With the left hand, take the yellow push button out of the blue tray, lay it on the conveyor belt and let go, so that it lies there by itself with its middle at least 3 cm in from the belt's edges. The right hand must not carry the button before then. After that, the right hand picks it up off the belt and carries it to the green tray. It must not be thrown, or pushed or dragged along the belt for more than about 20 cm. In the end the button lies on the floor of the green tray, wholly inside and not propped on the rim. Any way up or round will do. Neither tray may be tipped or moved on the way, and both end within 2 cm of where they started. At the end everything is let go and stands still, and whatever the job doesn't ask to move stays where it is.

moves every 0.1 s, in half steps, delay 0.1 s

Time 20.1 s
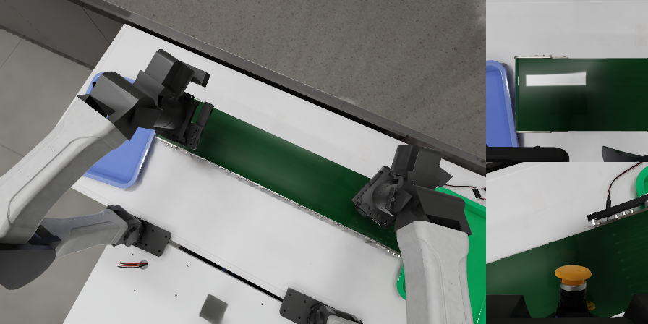C577 R574658261522596516568497427034 L460645306514594531590500457075

R623490451513512498490
R626490452513512498490
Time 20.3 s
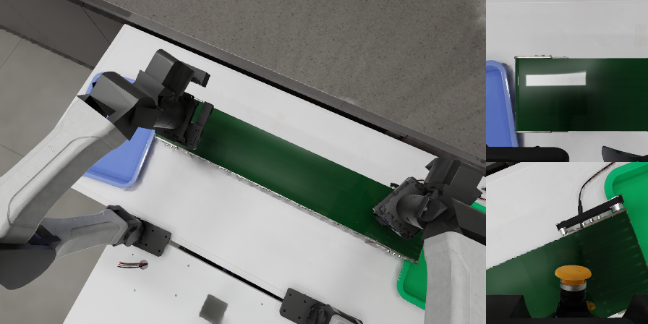C577 R585658255522596515563497422034 L460645306514594531590500457075

R627490454512512497490
R633492458512512497490
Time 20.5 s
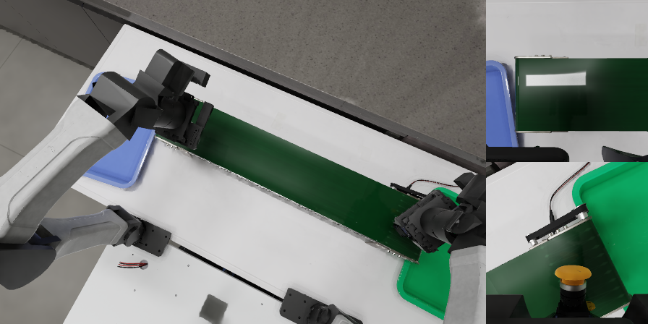C577 R595659248523596513557497418034 L460645306514594531590500457075

R636488465513512494490
R640484468514512493490
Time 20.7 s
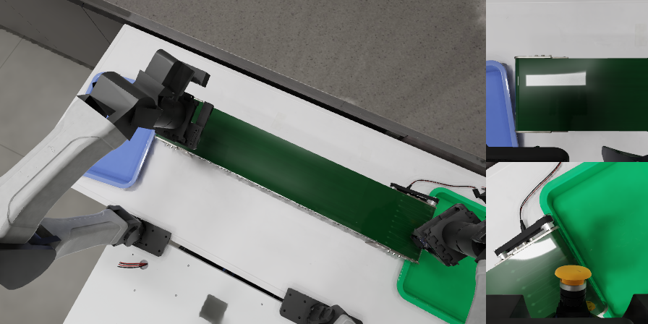C577 R605660243523597511551498414034 L460645306514594531590500457075

R626484472512512492490
R614484478512514492490
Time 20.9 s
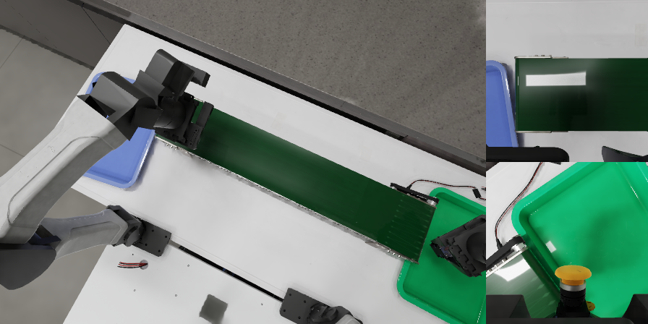C577 R616660238524597510545498411034 L460645306514594531590500457075

R585484488510516493490
R566484494510518493490
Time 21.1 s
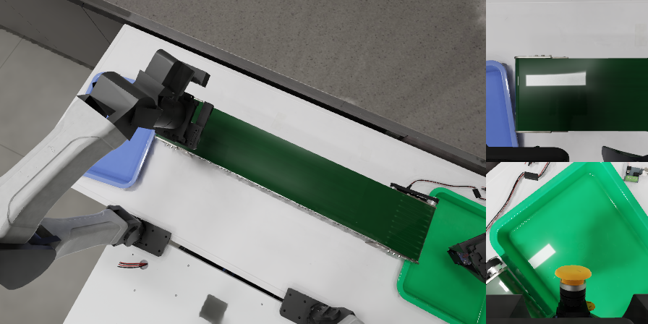C577 R624661235525596509540499409034 L460645306514594531590500457075

R540482505510512493490
R523482511508506494490
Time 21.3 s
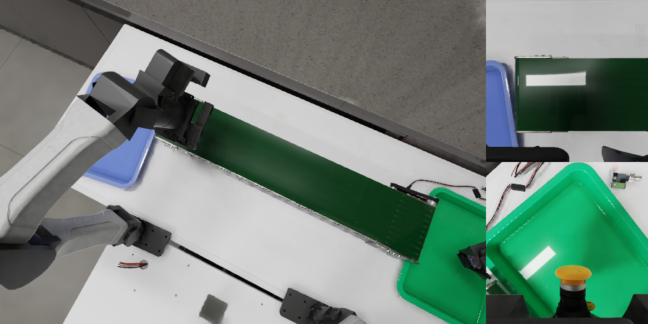C577 R627661234525596509537499407034 L460645306514594531590500457075

R513482514508502494490
R511482514508502494490
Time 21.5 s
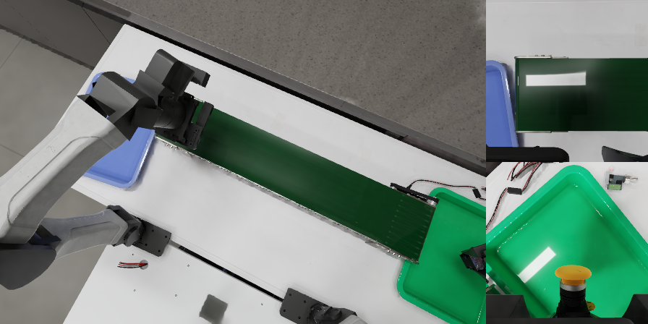C577 R627661234526596509537499407034 L460645306514594531590500457075

R511482514508502494490
R511482514508502494490
R511484514508502494490
R508488512506502495490
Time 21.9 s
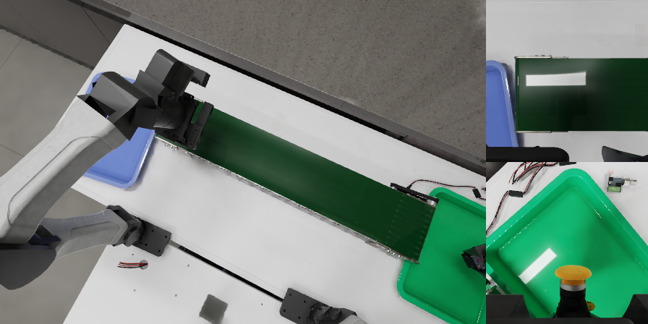C577 R628660235526596510537500407034 L460645306514594531590500457075

R505492506
R503494505
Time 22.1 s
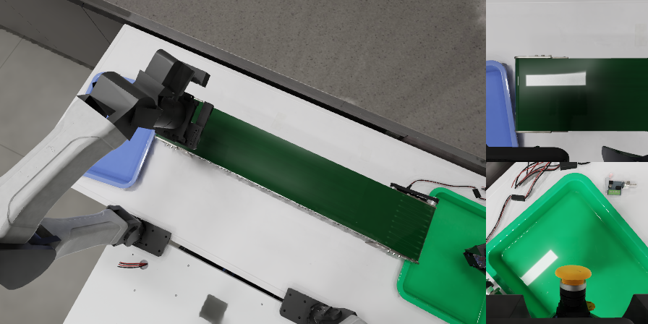C577 R628659235527596511536501407034 L460645306514594531590500457075

R502494504
R501494502
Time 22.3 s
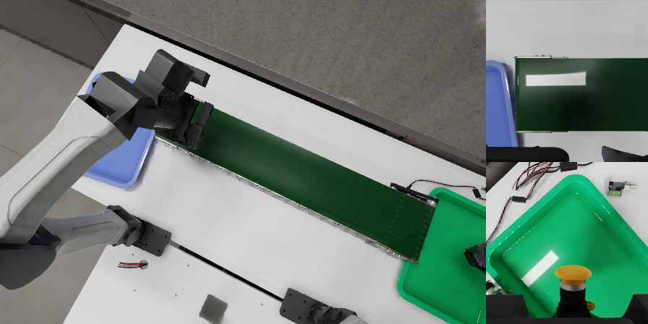C577 R629659236528595512536501407034 L460645306514594531590500457075

R500494500
R500494500
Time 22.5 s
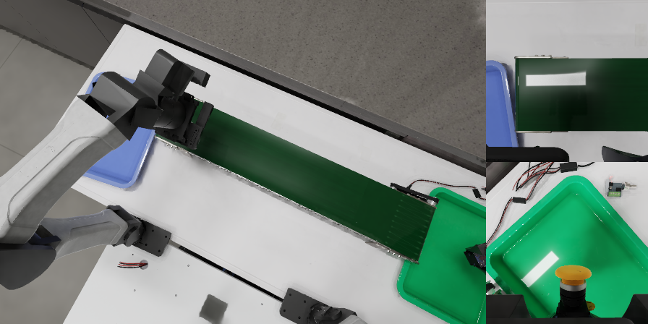C577 R629659236528595512536501407034 L460645306514594531590500457075

R500494500
R500494500
R499496498
R499496498
hold
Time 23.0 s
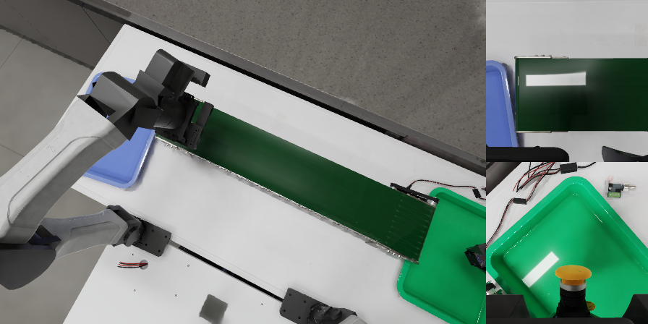C577 R629659236528595512536501407034 L460645306514594531590500457075

hold
hold
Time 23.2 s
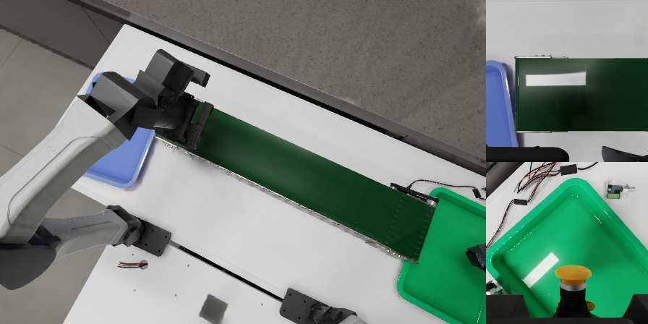C577 R629658236529595512536501407034 L460645306514594531590500457075

hold
R501522488
R504540476
R506580466
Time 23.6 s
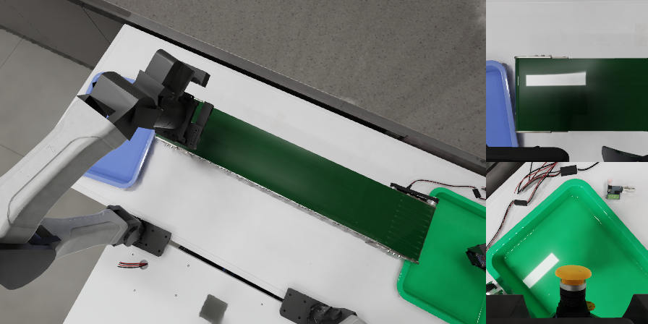C577 R629660236530595513535501407034 L460645306514594531590500457075

R504614458
R505618469
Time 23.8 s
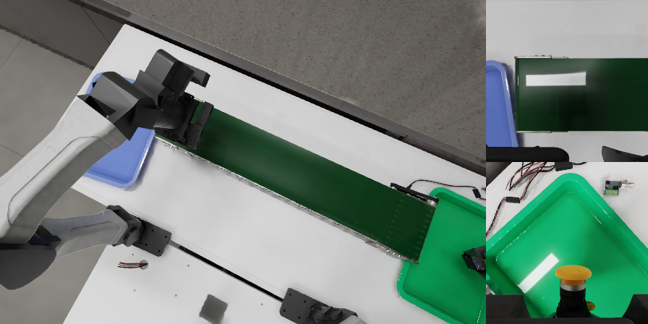C577 R629667232528595512534501406034 L460645306514594531590500457075

R508612485
R514590497
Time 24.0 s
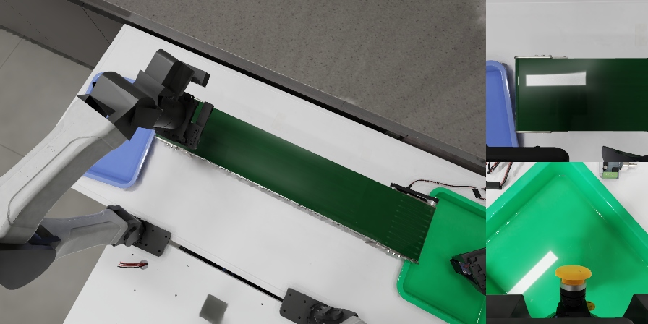C577 R628674229528595511534501406034 L460645306514594531590500457075

R512578501
R507560501
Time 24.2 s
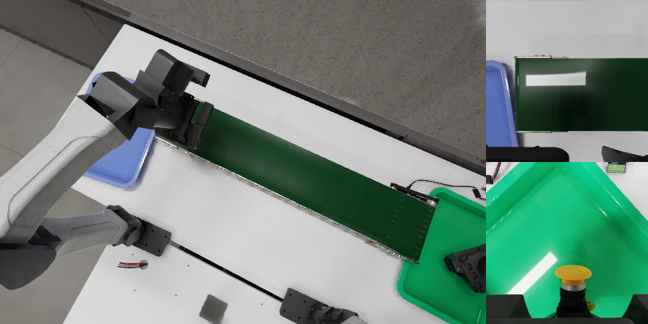C577 R629678230529595512535501406034 L460645306514594531590500457075

R503552496
R497542495
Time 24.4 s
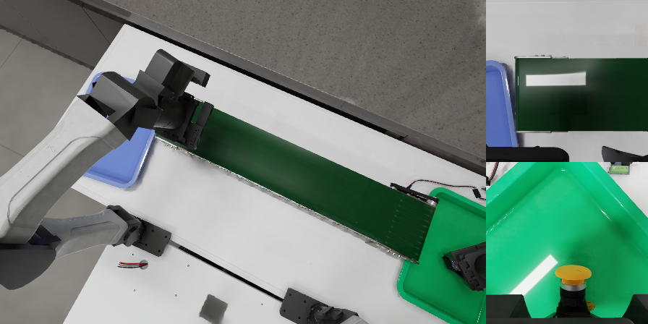C577 R631681231531594513535501406034 L460645306514594531590500457075

R492538493497498508490
R487534491495498509490
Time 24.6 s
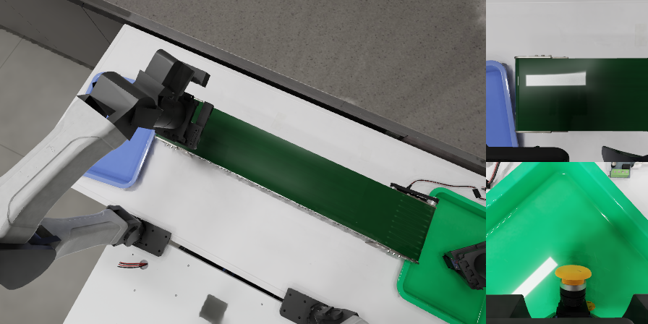C577 R631681231532594513535501406034 L460645306514594531590500457075

R484534490495498509490
R486532489495498509522
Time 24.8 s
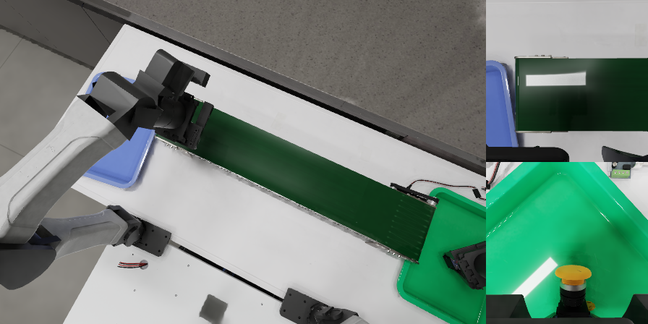C577 R631681231532594513535501406034 L460645306514594531590500457075

R486532489495498509522
R484530490495498509521
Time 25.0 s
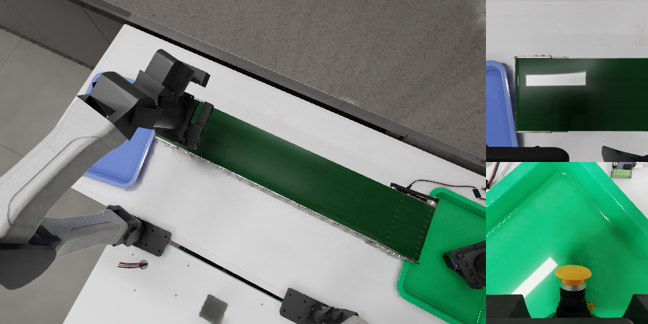C577 R631683231531594513536501407052 L460645306514594531590500457075

R487520491497500508500
R493510495
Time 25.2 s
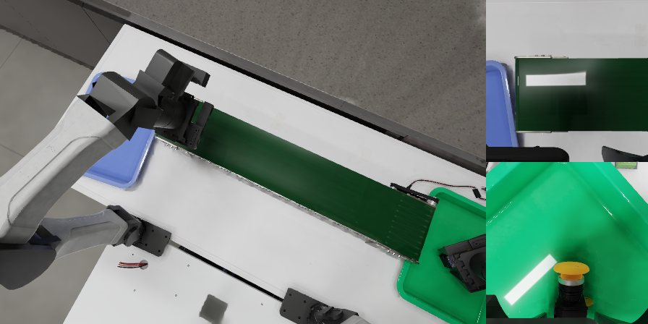C577 R630685230529595512536501407056 L460645306514594531590500457075

R496506497
R496504497
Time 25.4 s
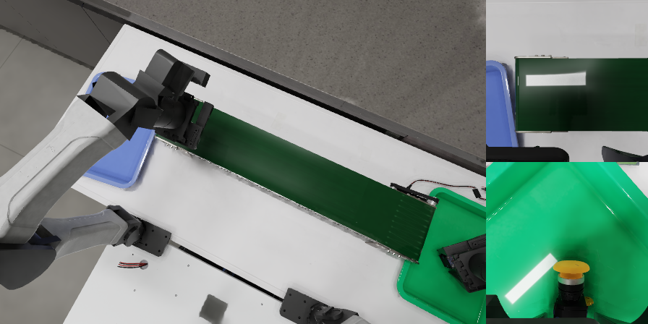C577 R630685230529595513536502407056 L460645306514594531590500457075

R496504497
R491488495498500501518
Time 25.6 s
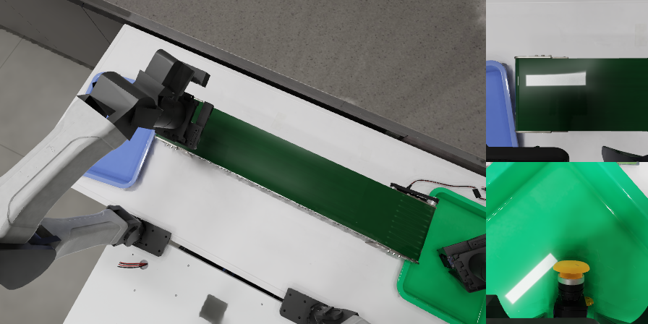C577 R630685230529595513536502407056 L460645306514594531590500457075

R486470494498500501518
R473436491499500503512
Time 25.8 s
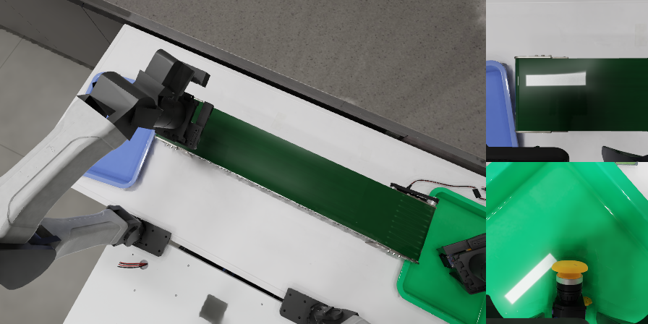C577 R630685229528595512536501407076 L460645306514594531590500457075

R463402489
R458364487
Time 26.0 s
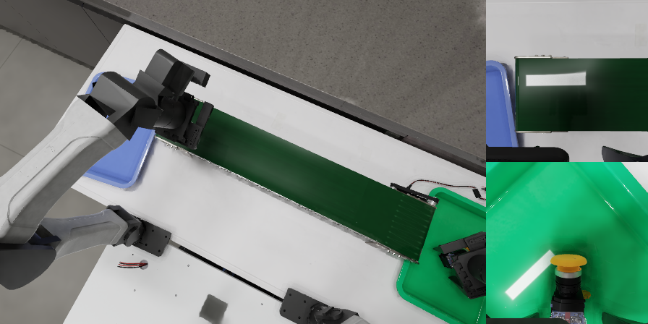C577 R627683228526596511536501407075 L460645306514594531590500457075

R463340489503500492500
R478376495503500492500
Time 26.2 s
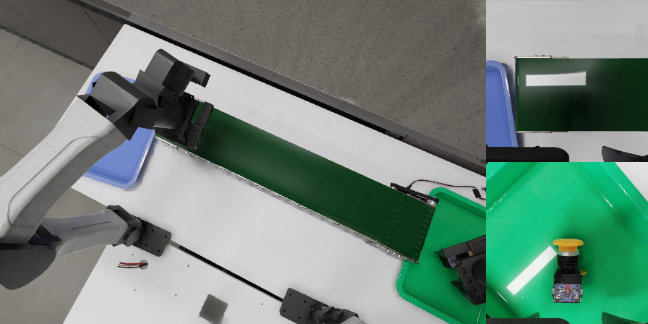C577 R624672227526596511536501407074 L460645306514594531590500457075

R483424497
R485468496
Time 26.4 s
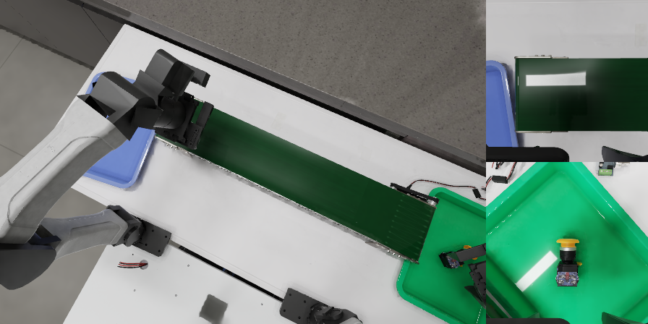C577 R624664227529595512536501407074 L460645306514594531590500457075

R486482498
R494480501
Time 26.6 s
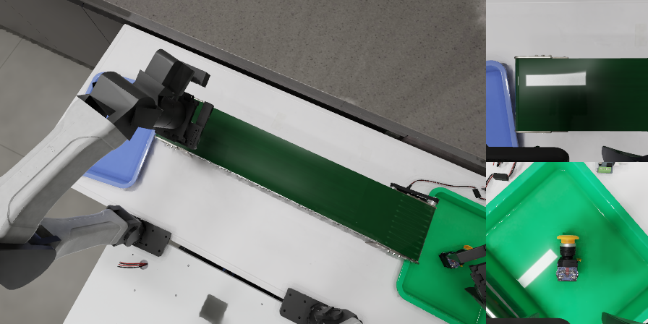C577 R622664226526596511536501407074 L460645306514594531590500457075

R502480504
R507480505504500494500
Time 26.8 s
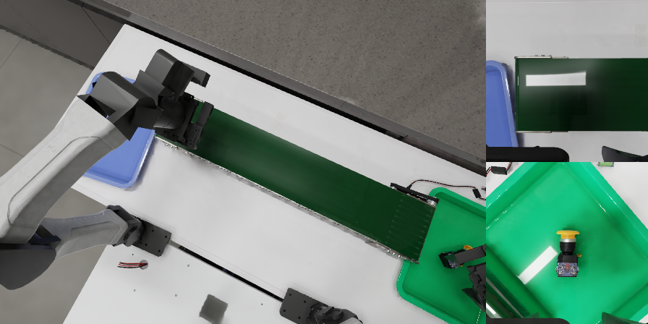C577 R621664226525596511536501407074 L460645306514594531590500457075

R509480505503500492500
R509484505504500494500
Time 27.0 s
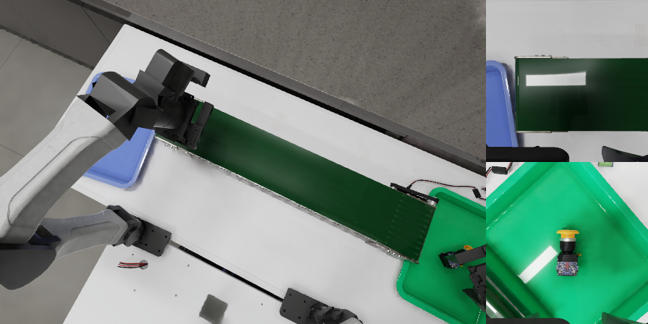C577 R621664226526596511536501407074 L460645306514594531590500457075

R506492504
R504498503
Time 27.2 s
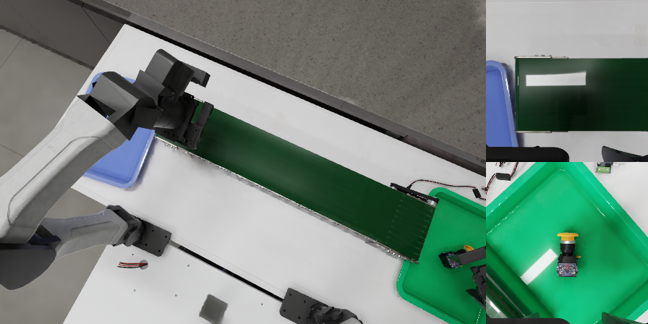C577 R622662226528595512536501407074 L460645306514594531590500457075

hold
hold
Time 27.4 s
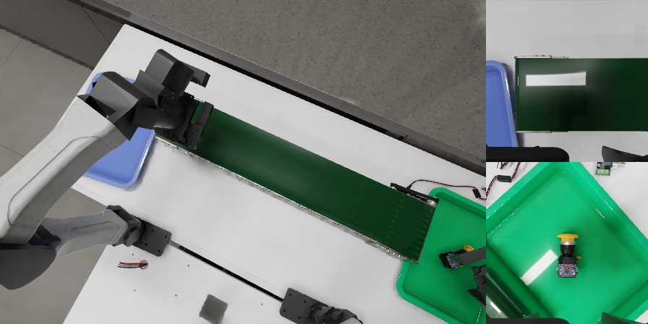C577 R622662226528595512536501407074 L460645306514594531590500457075

hold
hold
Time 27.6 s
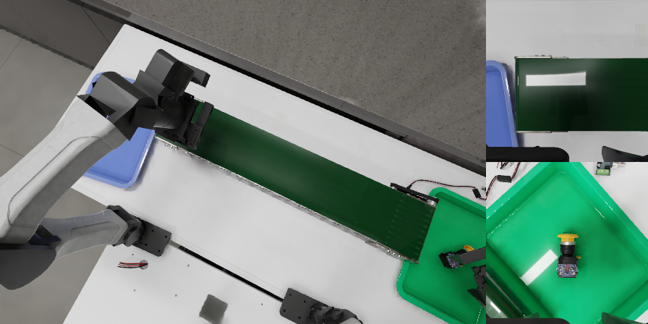C577 R622662226528595512536501407074 L460645306514594531590500457075

hold
hold
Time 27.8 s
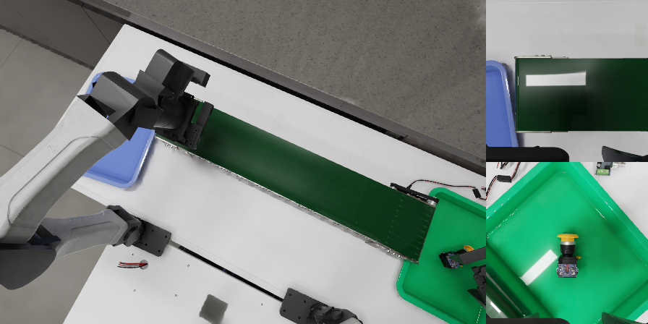C577 R622662226528595512536501407074 L460645306514594531590500457075

hold
hold
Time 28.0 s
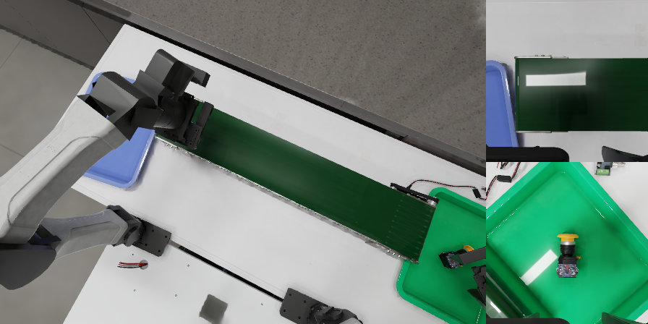C577 R622662226528595512536501407074 L460645306514594531590500457075

hold
hold
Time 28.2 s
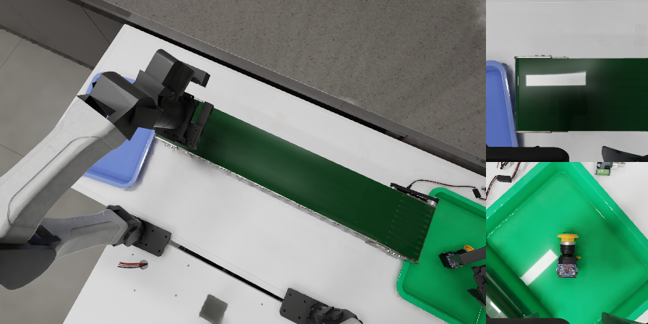C577 R622662226528595512536501407074 L460645306514594531590500457075

hold
hold
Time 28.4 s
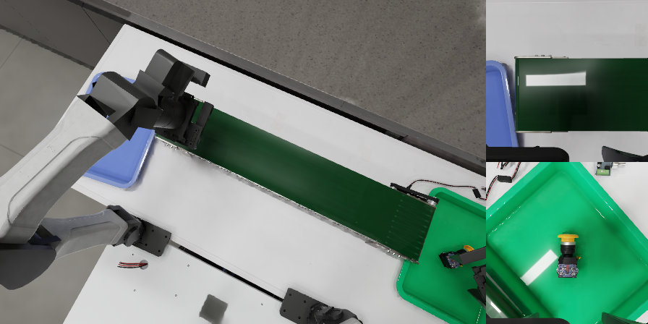C577 R622662226528595512536501407074 L460645306514594531590500457075

done
